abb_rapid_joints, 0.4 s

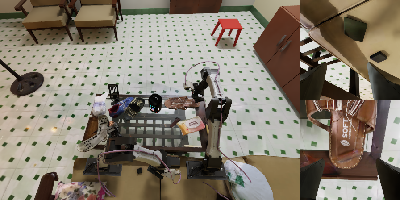R joints -2 143 139 -88 -25 -94, 476 -288 184, -1 42 -91, 100 3 0, 87. L joints -89 116 66 -41 -2 29, 27 6 71, 3 2 -100, -88 47 -1, 68. Camera -134 7 1047, 55 3 -83, 4 -100 -2
T_ROB_R: MoveAbsJ [-2.1,143.1,139.0,-87.7,-24.7,-94.1], vmax, fine, tool0;
T_ROB_R: g_MoveTo 87.0;
T_ROB_L: MoveAbsJ [-89.2,116.4,66.4,-41.3,-1.7,29.0], vmax, fine, tool0;
T_ROB_L: g_MoveTo 68.4;

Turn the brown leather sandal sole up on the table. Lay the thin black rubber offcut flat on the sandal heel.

T_ROB_R: MoveAbsJ [-2.1,143.1,139.0,-87.7,-24.9,-94.2], vmax, fine, tool0;
T_ROB_L: MoveAbsJ [-89.8,119.7,67.6,-38.6,-0.3,31.8], vmax, fine, tool0;
T_ROB_L: g_MoveTo 67.2;
